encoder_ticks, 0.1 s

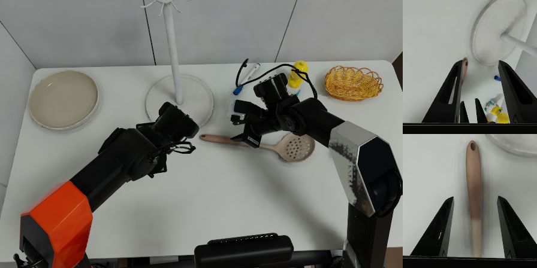R joints 29 120 -89 29 27 -41, 360 -58 81, 17 61 -77, 97 -25 2, 42. L joints -45 104 -98 65 24 -136, 282 150 187, 52 10 -85, 84 10 53, 36. Camera -18 58 854, 44 -2 -90, -3 -100 1
2381,3417,1039,2378,2359,1586,42,1537,3230,928,2792,2327,498,36

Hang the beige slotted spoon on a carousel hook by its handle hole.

2388,3443,1014,2390,2362,1575,41,1537,3230,928,2792,2327,498,36
